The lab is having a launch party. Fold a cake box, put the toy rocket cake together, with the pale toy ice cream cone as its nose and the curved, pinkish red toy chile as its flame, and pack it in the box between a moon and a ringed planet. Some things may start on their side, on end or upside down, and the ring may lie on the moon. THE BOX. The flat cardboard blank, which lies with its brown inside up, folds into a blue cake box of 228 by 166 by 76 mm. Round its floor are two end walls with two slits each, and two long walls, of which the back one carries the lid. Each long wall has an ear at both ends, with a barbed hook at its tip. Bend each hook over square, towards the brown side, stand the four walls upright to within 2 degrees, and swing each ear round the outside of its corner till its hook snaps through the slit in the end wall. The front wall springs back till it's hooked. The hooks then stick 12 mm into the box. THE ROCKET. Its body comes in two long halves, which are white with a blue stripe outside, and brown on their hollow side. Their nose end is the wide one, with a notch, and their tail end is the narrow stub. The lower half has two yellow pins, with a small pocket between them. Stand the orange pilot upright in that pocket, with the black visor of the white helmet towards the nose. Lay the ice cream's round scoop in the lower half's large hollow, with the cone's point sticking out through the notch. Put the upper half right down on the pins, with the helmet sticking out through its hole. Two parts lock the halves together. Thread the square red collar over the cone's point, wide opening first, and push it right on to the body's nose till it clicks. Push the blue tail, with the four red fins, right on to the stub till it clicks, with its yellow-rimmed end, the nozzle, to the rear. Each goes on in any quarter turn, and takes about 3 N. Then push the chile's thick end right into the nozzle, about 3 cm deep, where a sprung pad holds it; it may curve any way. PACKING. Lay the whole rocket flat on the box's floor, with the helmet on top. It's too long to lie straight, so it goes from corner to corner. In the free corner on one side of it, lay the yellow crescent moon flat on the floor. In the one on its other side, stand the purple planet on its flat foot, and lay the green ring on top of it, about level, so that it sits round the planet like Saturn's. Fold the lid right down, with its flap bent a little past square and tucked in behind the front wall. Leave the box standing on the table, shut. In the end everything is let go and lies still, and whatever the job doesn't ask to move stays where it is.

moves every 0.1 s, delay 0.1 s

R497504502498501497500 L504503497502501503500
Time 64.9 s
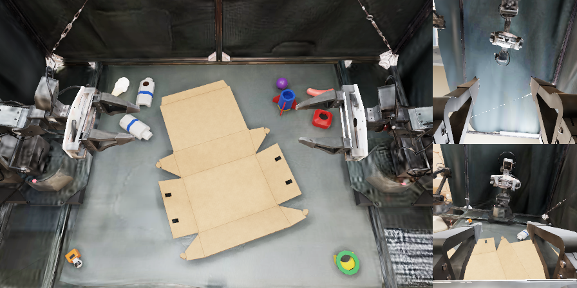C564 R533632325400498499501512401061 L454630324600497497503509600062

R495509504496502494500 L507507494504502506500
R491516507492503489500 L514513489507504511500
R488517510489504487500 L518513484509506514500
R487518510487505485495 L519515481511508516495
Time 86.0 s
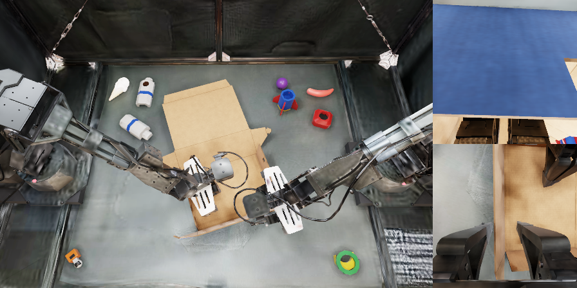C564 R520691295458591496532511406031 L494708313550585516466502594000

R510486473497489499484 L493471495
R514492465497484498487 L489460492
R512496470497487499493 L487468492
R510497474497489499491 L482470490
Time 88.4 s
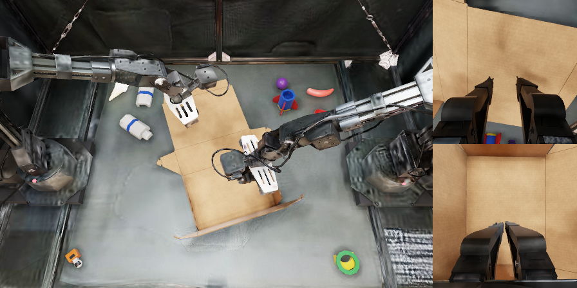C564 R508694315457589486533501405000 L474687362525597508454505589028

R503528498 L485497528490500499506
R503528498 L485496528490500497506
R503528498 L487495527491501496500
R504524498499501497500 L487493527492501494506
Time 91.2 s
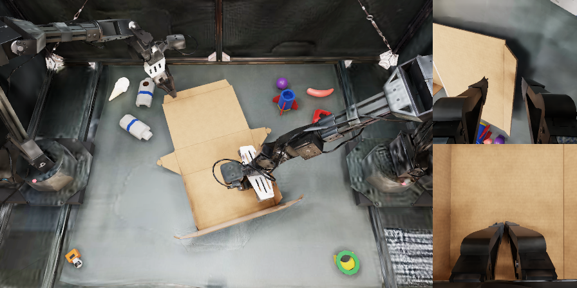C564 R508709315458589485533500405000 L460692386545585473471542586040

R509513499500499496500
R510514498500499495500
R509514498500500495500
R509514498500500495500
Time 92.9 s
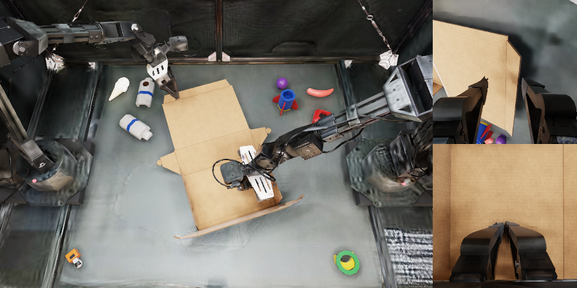C564 R508709315458589486532500405000 L462694385545585473472542587040

R509513498500499496500 L504510500499501500496
R510514498500499495500 L502507501
R509513498500499495500 L501505502
R510514498500499495500 L501505502
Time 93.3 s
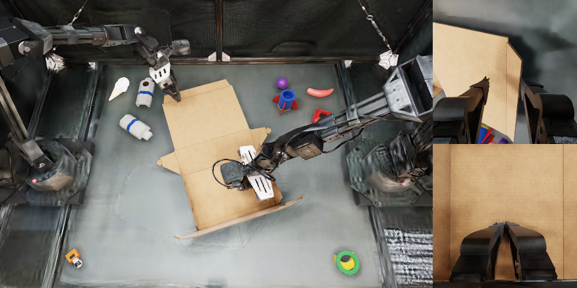C564 R508709315458589486533500405000 L463695385545585473474542587037

R509514498500499495500 L501505502
R509514498499500495500 L501504502
R509513498500500496500 L500502502500499501486
R510514498500499495500 L501501502500499500486
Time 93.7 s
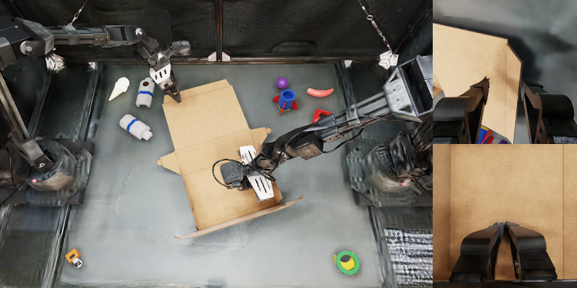C564 R508709315458589485533500405000 L463696385545585472473543586034

R509513498500499495500 L501500502500499500492
R510514498500499495500
R510514498500499495500
R509513498500499496500
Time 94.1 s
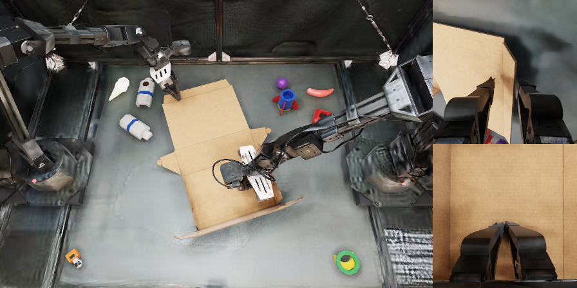C564 R508709315458589486533500405000 L463696385545585473473542586023

R509513498500499496500 L500500499500500500486
R509513498500499495500 L500500499500500500486
R510515498500500495500 L501499499500500500493
R510514498500500495500
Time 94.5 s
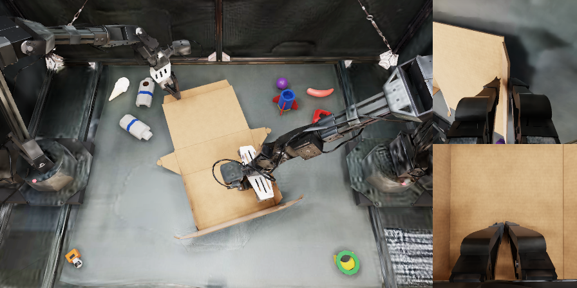C564 R508709315458589485533500406000 L463696385545585473472542586010

R509513498500499496500
R509513498499499495500
R510514498499499495500 L500500499500501500491
R510514498500500495500 L500499499500501500491
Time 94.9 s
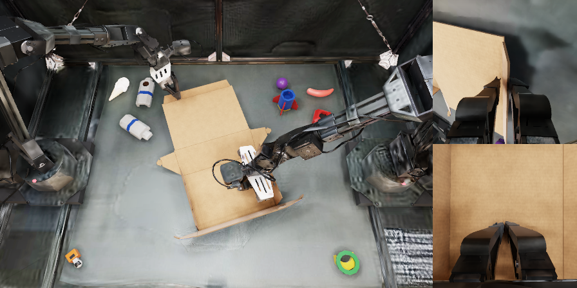C564 R508709315458589485533500406000 L463696385545585473472542586006

R509514498500500495500
R510514498500499495500
R510513498500499495500
R510514498500499495500 L499500500501500500498
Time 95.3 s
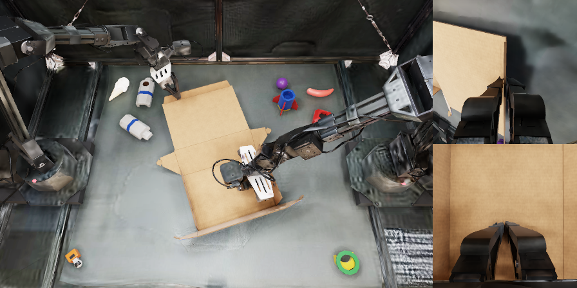C564 R508709315458589485533500405000 L463696385545585472472543586002

R510514498500500495500 L500499500502500501498
R510514498500499495500 L501492498507500502498
R509513498500499495500 L501486495512500504498
R509513497500499495500 L501478493517501505498
R510514498499499495500 L502475490519501505499
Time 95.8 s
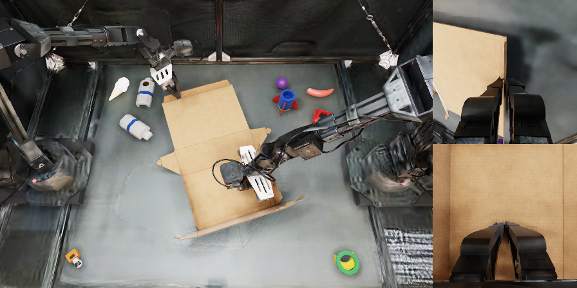C564 R508709315458589486533500405000 L464694385541589480470534589002

R510514498499499495500 L502473488521501505499
R510514498500500495500 L503474487521501506498
R509513498500500495500 L504475486521501506498
R510514498500499495500 L503477486521502506498
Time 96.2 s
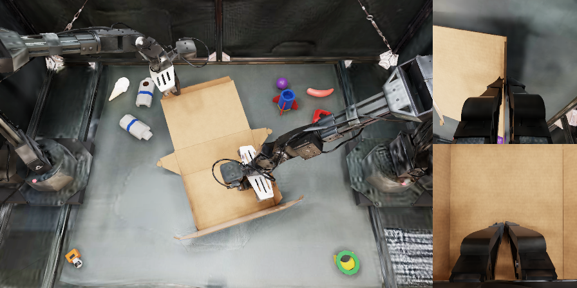C564 R508709315458589485533500405000 L465685382534594503468508594002

R509513498500499496500 L504477485521502505498
R509514498500500495500 L504479484521502506498
R510514498500499495500 L505479482521502506499
R509513498500499496500 L505480482521503507499
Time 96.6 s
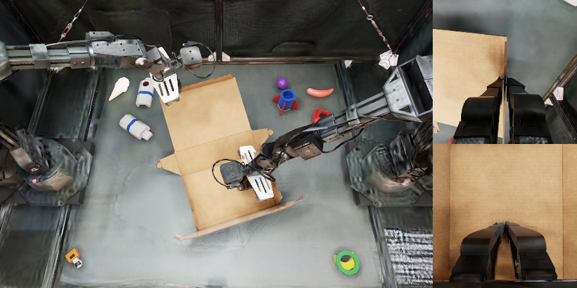C564 R508709315458589486532500405000 L466678377526593527468482593002

R509513498500499496500 L505481481521503507499
R510514499500499495500 L506480481521503506499
R510514498500499495500 L508480480521503506499
R510514498500499495500 L509480479521503506499
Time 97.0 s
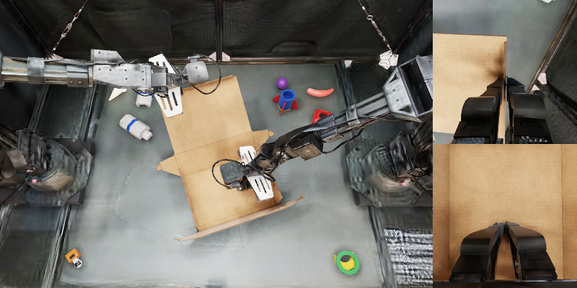C564 R507709314457589485533500405000 L466671372518585549471457586002

R510514498500499495500 L509482480521502507498
R510514499500499495500 L509485480521502507498
R510514499500499495500 L509486479521502507498
R510514499500499495500 L510486478521502507498
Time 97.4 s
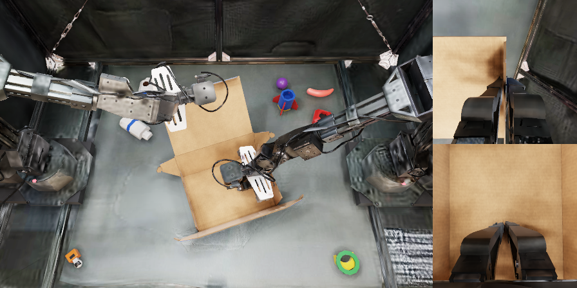C564 R507709314457589485533500405000 L468665366512572569476435572002

R510514498500499495500 L510487477521502507498
R510514498500499495500 L510488477521502507498
R511514498500499495500 L511489476521502507498
R510513499500500495500 L510491477520502506498
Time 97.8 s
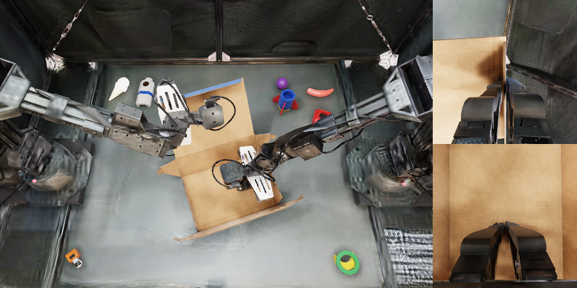C564 R507709314457589485533500405000 L471660359506553584483417553003

R511514498500499495500 L508494482514502504498
R510514499500499495500 L507496484511502503498
R510514499500499495500 L507497485510502503498
R511515499500499495500 L507497486510502503498
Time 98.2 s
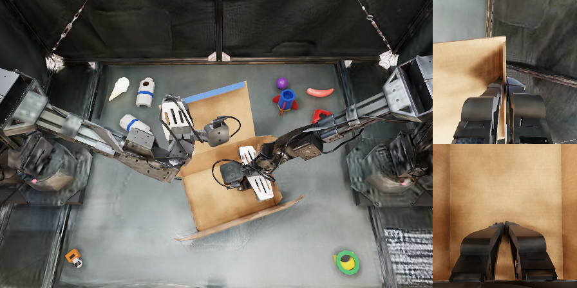C564 R507709314457589486533500405000 L472657354503538592489408538003

R511514499500499495500 L507498487509502503498
R510514499499500495500 L506499489507502502498
R510514499499500495500 L506499490506502501498
R510514499500500495500 L506499489507502502498
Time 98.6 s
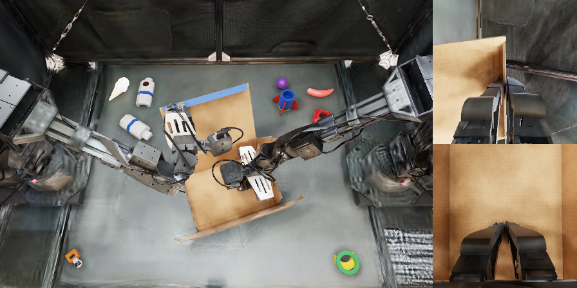C564 R507709314457589485533500406000 L473655352502529596492405529003

R510514499500500495500 L506499488507502502498
R510514498500499495500 L505500491505502501498
R510514499500499495500 L504501494502502500498
R510514499500500495500 L504503496
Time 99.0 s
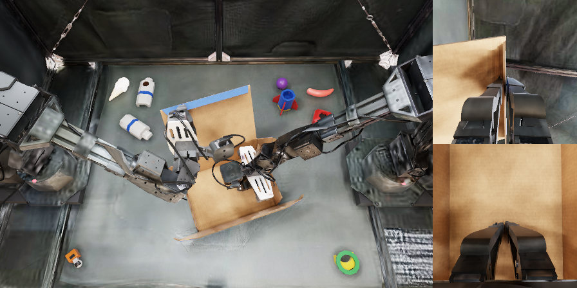C564 R507709314457589485533500406000 L474655350502523597494403523003

R510514499500500495500 L504502496
R510514498500499495500 L504502496
R510514499500499495500 L504502496
R510514499500499495500 L504502496
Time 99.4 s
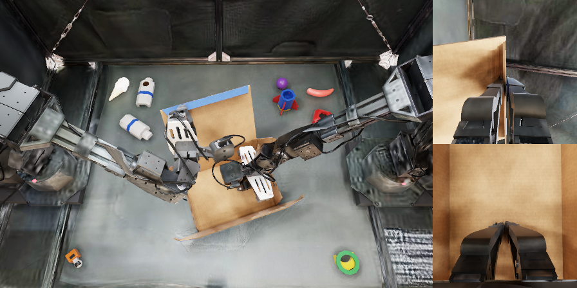C564 R507709314457589485533500405000 L474654349502523597494403523003

R511514498500499495500 L504503496
R510514499500500495500 L504502496
R510514499500499495500 L504502497500502500514
R510514499500499495500 L504502496500502500507
R510514499499500495500 L503502497
R510514499500500495500
R510514499500500495500
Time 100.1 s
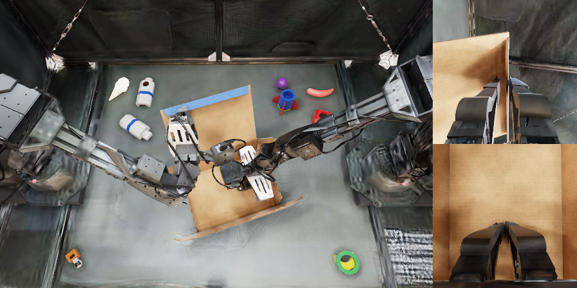C564 R507709314457589485533500406000 L475655348504523597495403523009

R510514498500499495500 L500500502
R510514499500499495500
R510514499500499495500 L500500501500500500511
R510514499500499495500 L499500502500500500511
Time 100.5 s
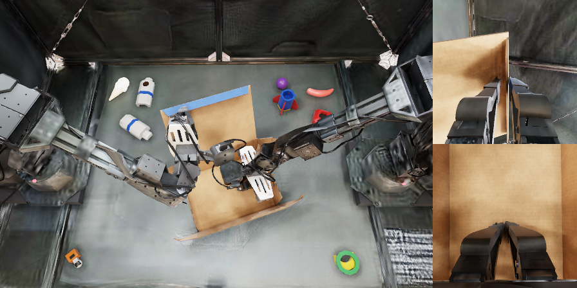C564 R507709314457589486533500405000 L475655348504523597495403523011

R511514499500499495500 L499500502501499500507
R510514499500499495500 L499498501
R511515499500499495500 L498498502
R510514499500500495500 L499499501
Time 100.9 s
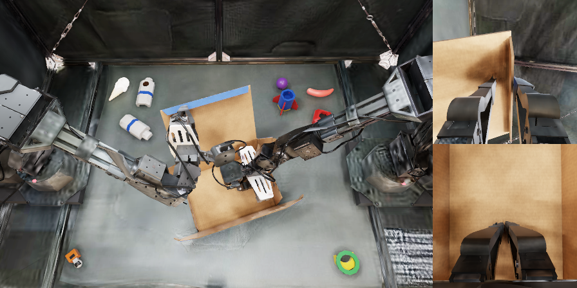C564 R507709314457589485533500406000 L475656348504523597495403523020

R510514499500500495500
R511514499499500495500
R510514498499499495500
R511514498500499495500
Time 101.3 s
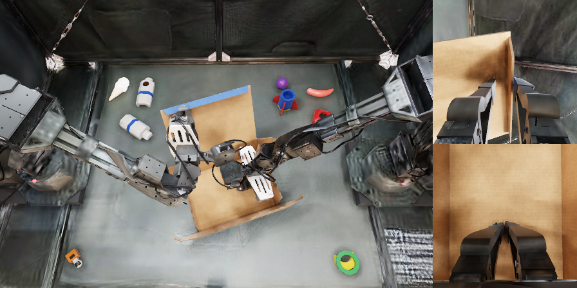C564 R507709314457589485533500406000 L475655348504522597495403523020

R510514499500500495500
R510514499500500495500 L500499497
R510514498500499495500 L499498494
R510514499500499495500 L499497485
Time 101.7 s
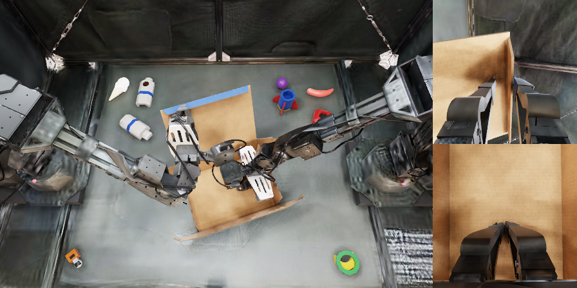C564 R507709314457589485533500406000 L475655348504522598495403522020

R511514499500499495500 L499496475
R510514498500500495500 L498497475496503504500
R511514499500500495500 L497499480494504509500
R510514498500499495500 L494500489491505513500
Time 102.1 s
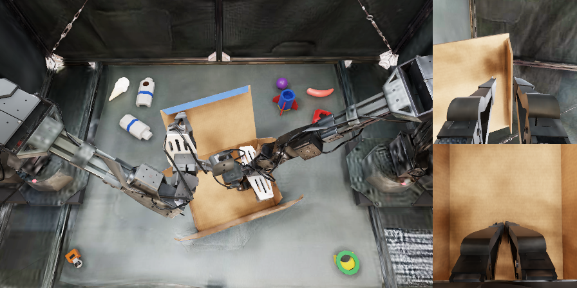C564 R507709314457589485533500405000 L474655342504523597498403523020

R510514499500499495500 L493498494488506514500
R510514499500500495500 L491499496488508515500
R511514498500499495500 L490502496488509516500
R509510498500499496500 L489503495488510516500
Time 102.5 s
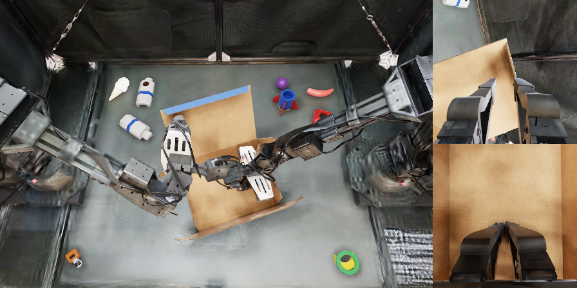C564 R507709314457589486533500405000 L472655340505536593518408535020

R509507499500500496500 L490503495488511515500
R506499499500500497500 L490503494488512514500
R504492499500499498500 L490504492488512514500
R504482500500499500500 L490505492489513514500
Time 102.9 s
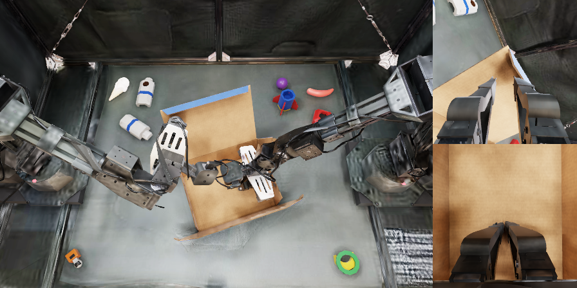C564 R509709315459590486533500406000 L468656338508550586539419543020

R504473501 L490505490489514514500
R509466502 L491504490490513512500
R515464504499500500500 L492504490490512511500
R516469503 L493504491492511509500
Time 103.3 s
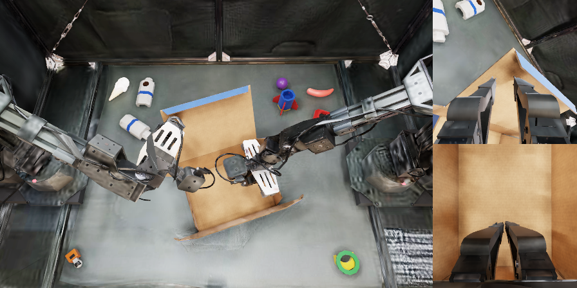C564 R510699316458590486533501406000 L465657336511562578558432546020

R519470505500499500500 L492504491492513509500
R521470506501497499500 L492504489491515510500
R516479504 L494504491493511507500
R511491505504492498514 L494504489493512506500
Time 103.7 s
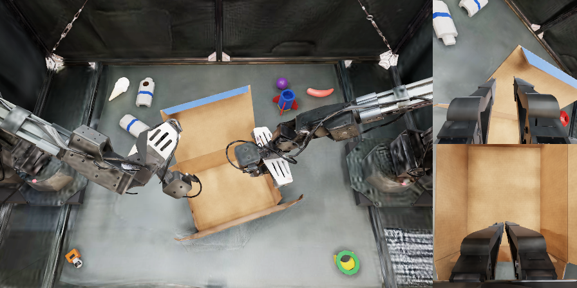C564 R516688318457589486535502406000 L463658334514570570571444542020

R509499507507487498506 L492504488492515508500
R508502509509483498500 L492504485491518509500
R507503510509482498500 L492504483490519509500
R506503510509482498500 L491505483490519508500
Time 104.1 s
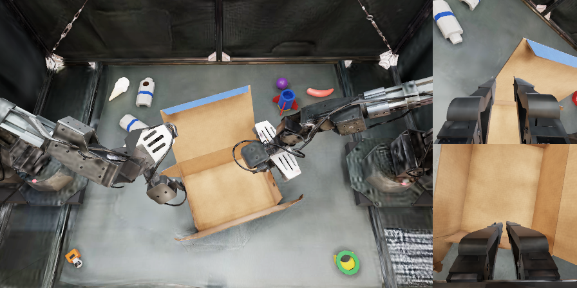C564 R519686321461591487550509414003 L460658330518578560582454534020

R505503510509482499505 L491505483490520508500
R504501509508481499505 L492511486491519509500
R505502509508481498505 L493517489492518510500
R504501509507482498500 L494523492493517512500
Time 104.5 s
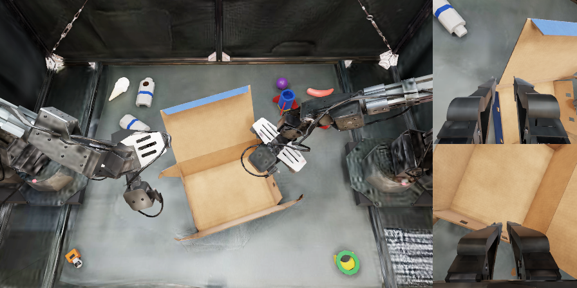C564 R521687325465593488570518430004 L457660325522586547593466517020

R503500509507481499500 L494526495493517513500
R503500509507481499500 L494526495493517512500
R503500508507481498500 L494526495492517511500
R503500508507481498500 L494525493491518510500
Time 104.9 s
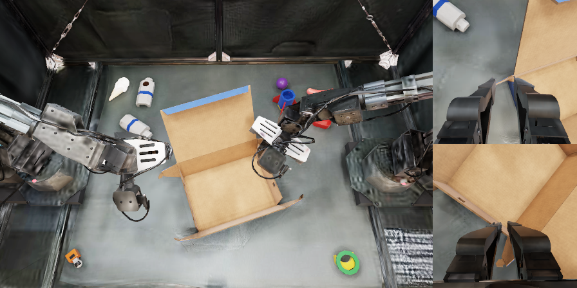C564 R523687329469594489585522452006 L455668324518592535598481499020

R504501509507481498500 L494524493491517509500
R504501508506481498505 L494524493491518507500
R504501509506481498505 L494524492490518507500
R504501508505481498500 L495522491490518505500
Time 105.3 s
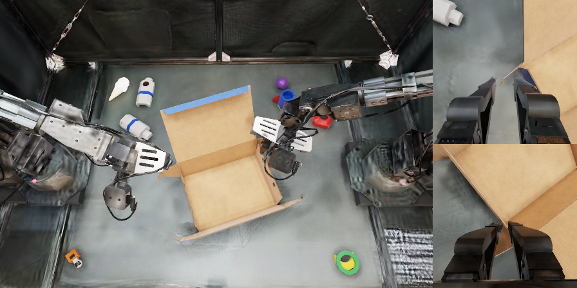C564 R525687333473596491594524477009 L453675322515596523597490477020

R505501508505481498500 L495522492489518504500
R504500508505480498500 L496521492489518502500
R505500508505480498500 L497521493490518501500
R505500507505480498500 L498517493491517499500
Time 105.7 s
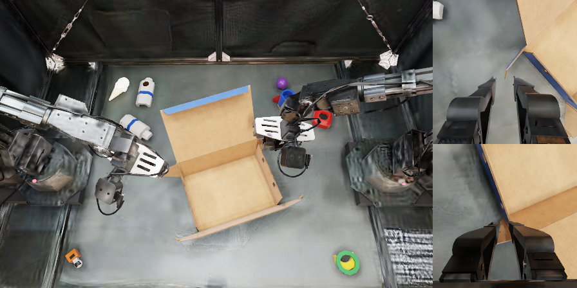C564 R527687336477597491597523507010 L452683320515599506588490453020

R505501507504480497500 L498516494491515499500
R505501507504480497505 L499511496494508499500
R506501508504480497505 L499507497496503500500
R507502507504480497505 L499505497
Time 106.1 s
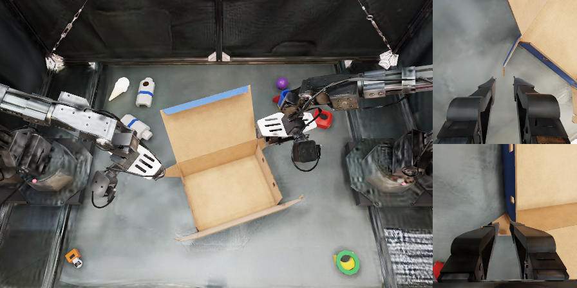C564 R529687339481598492593521530014 L452686319517599498581485443020

R507502506503480497500 L499504498
R506502507503480497500 L499504499
R506501507503480497500 L499504499
R507502506502480497500 L499504500
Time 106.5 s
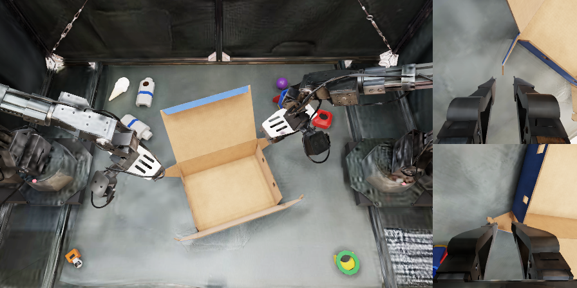C564 R532687342485599492580517557017 L452686318517599496580484442020

R507502506502481497500 L499503499
R504501504501488498500 L499502499
R504501503500488498500
R505502503500486497500
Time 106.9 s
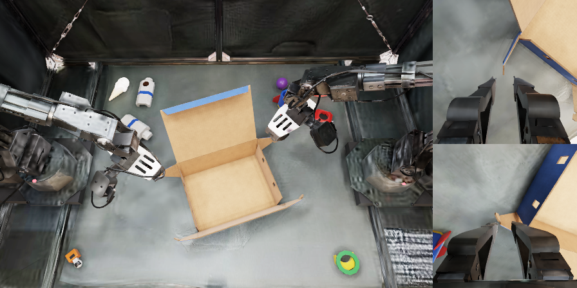C564 R534687344488599492569514571017 L452686318516599496580484443020

R505502503501487497500
R504502502500489498505
R505503502500490497505
R503502501500494498500
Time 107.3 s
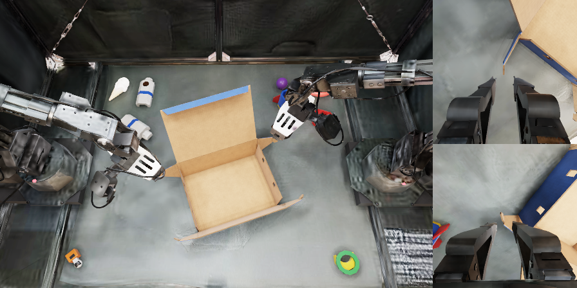C564 R536687345490599492557512581020 L451687318516599496580485443020

R501502500499497498500
R500502499
R500502499
R499502499
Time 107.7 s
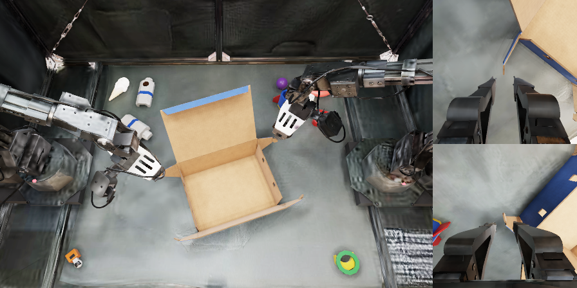C564 R536687346491599492554512583022 L451687318516599496580485443020

R499502499
R500502498
R500502498
hold
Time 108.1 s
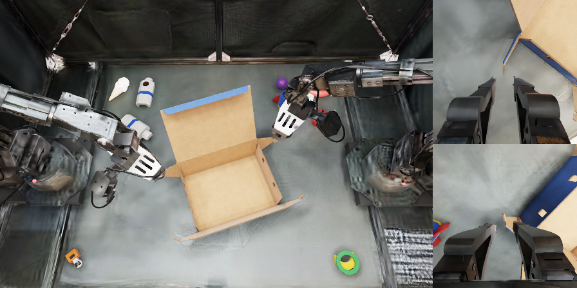C564 R536687346492599491554512583022 L451687318516599496580485443020

hold
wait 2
R499505499501500500500 L501505500
R499509498502499501500 L502509500502501500500
R499516497 L503515499
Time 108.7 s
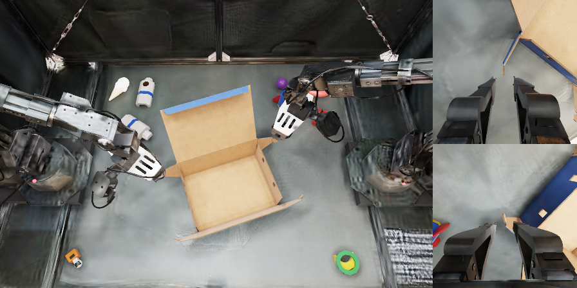C564 R536688346491599491554512583022 L452688318516599496580485442020

R501524495502499500500 L504519498
R502524496 L504519497
R502522496 L504517497
R504516497 L502512497
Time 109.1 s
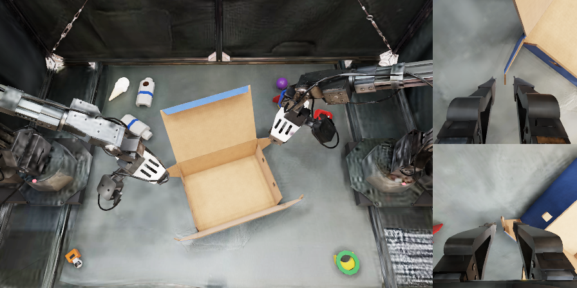C564 R534694346490599494553511584022 L453694319516599498580486442020

R504511497 L501507497
R504507497 L500503497
R505505497 L500501497
R505504496 L500500498
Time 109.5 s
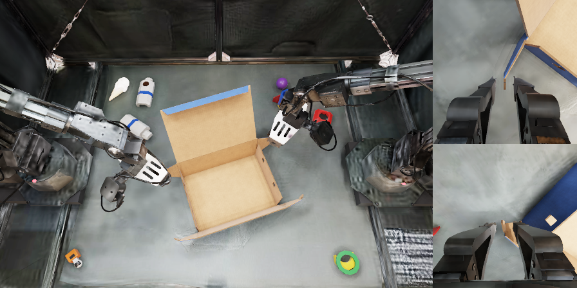C564 R534696346490599494553511584022 L453696318516599498580486442020

R504503496 L500500498
R504503497 L500500497
R504503498499501499486 L500500498501500500488
R502501499500501499486 L500500498501501500488
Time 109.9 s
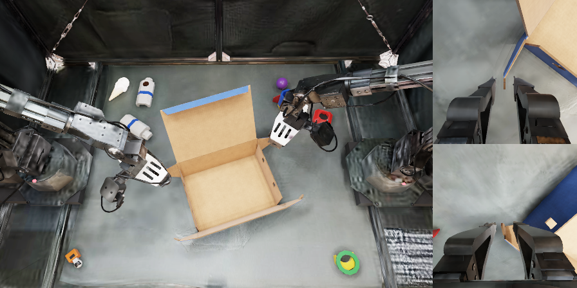C564 R535697345490599494553511584018 L453696318516599498580486442017

R501501500500500499493 L500500499500501500494
hold
hold
hold
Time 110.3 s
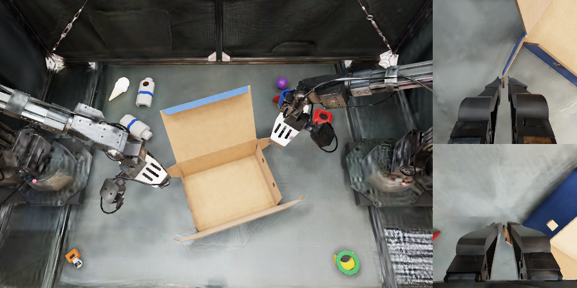C564 R535697345491599493554510584006 L453696318516599498580486442006

hold
R500500500500500500494 L501499501500500500494
R499499500500500501494 L501499501500500500494
L500500500
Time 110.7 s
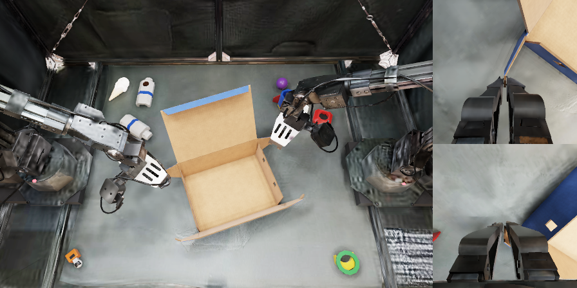C564 R536697345492599493554510584002 L453696318516599498580486441002

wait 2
R499499500500501500498 L501499500500498500499
R500500500500503500498 L501500500500497500499
R500500498501508499498 L503500499501491501499
R499500497502513499498 L504500498501485503499
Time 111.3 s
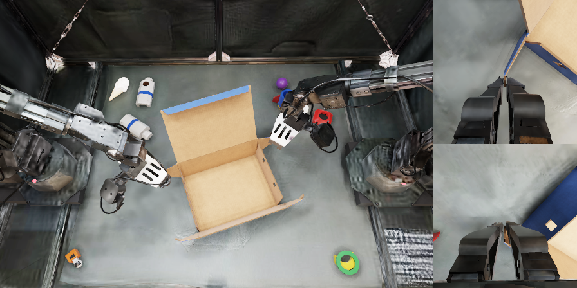C564 R535697345491599494556510583002 L453696318515599498582487444002

R499500495503514498498 L504501495501483504499
R500501494504515498498 L505500494501482504499
R500501493504516498498 L505501494501482504499
R499501493503515498498 L506501494502481503499
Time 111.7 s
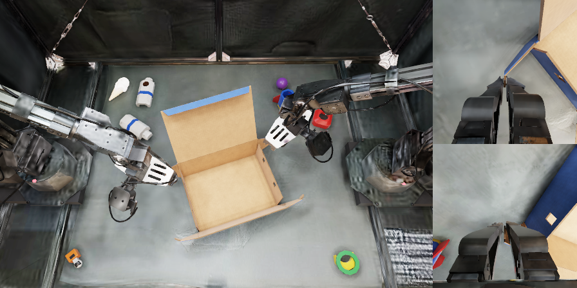C564 R535697344493600499571506570002 L454696317510599503593492464002

R499501493503515498498 L506501494502481503499
R500501493503516498498 L506501494502481503499
R499501493503516498498 L505501494501481503499
R498501494503516498498 L506501495501481503499
